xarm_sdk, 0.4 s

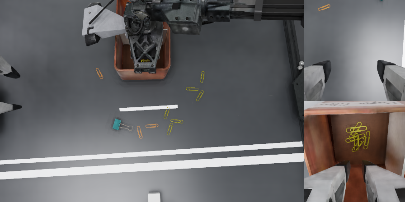R 126 -1 80, 0 -1 -100, 100 -7 0, 14. L 18 257 184, 3 -51 -86, -100 -8 1, 56. Camera -130 6 714, 21 -2 -98, -6 -100 1
right.set_servo_cartesian([126.4, -0.8, 80.2, 179.8, 0.5, 85.9])
right.set_gripper_position(202)
left.set_servo_cartesian([18.5, 256.7, 183.6, 179.3, -30.5, -85.1])
left.set_gripper_position(833)

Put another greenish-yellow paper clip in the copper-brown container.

right.set_servo_cartesian([76.9, -76.2, 133.6, 179.6, 0.5, 85.3])
right.set_gripper_position(341)
left.set_servo_cartesian([18.5, 256.9, 183.6, 179.3, -30.4, -85.1])
left.set_gripper_position(850)
